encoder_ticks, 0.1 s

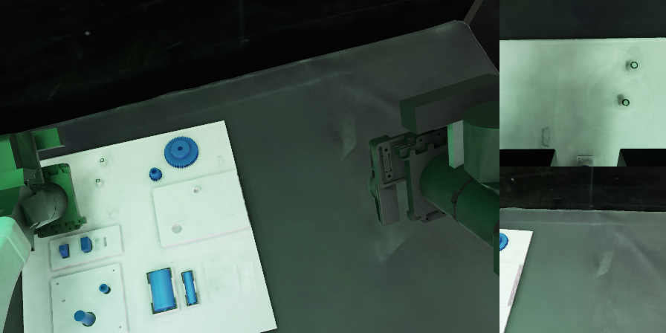R joints 1 72 71 -40 0 0, 340 -244 236, 76 1 -65, 1 -100 0, 73. L joints -5 128 103 -37 0 0, 503 208 42, 46 -4 -89, -9 -100 0, 10. Camera 182 -7 757, 41 -11 -91, -31 -95 -2
2057,2868,2860,1592,2049,2050,73,1993,3502,3216,1628,2045,2052,10

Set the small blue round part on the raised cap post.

2057,2868,2860,1592,2049,2050,73,1994,3516,3215,1642,2045,2052,0
